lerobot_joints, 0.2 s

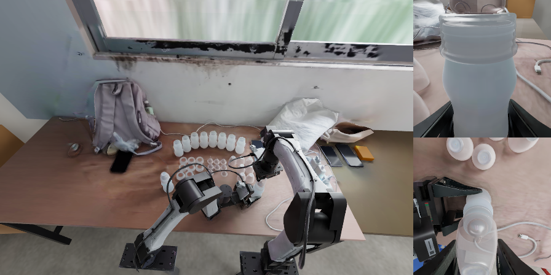R joints 3 93 84 -82 0 -18, 283 -214 160, -1 0 -100, 35 -94 0, 39. L joints -53 137 49 83 17 1, 274 -210 35, 34 -94 -9, -94 -34 0, 50. Camera -87 -3 799, 67 4 -74, 6 -100 0
{"right_j1.pos": 3.0, "right_j2.pos": 93.2, "right_j3.pos": 84.3, "right_j4.pos": -81.6, "right_j5.pos": -0.1, "right_j6.pos": -17.7, "right_grip.pos": 40, "left_j1.pos": -52.7, "left_j2.pos": 136.9, "left_j3.pos": 48.9, "left_j4.pos": 82.6, "left_j5.pos": 17.2, "left_j6.pos": 1.4, "left_grip.pos": 51}

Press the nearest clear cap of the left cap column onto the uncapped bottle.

{"right_j1.pos": 2.7, "right_j2.pos": 93.4, "right_j3.pos": 82.8, "right_j4.pos": -80.8, "right_j5.pos": 0.0, "right_j6.pos": -17.1, "right_grip.pos": 35, "left_j1.pos": -52.7, "left_j2.pos": 136.9, "left_j3.pos": 48.9, "left_j4.pos": 82.6, "left_j5.pos": 17.2, "left_j6.pos": 1.4, "left_grip.pos": 8}
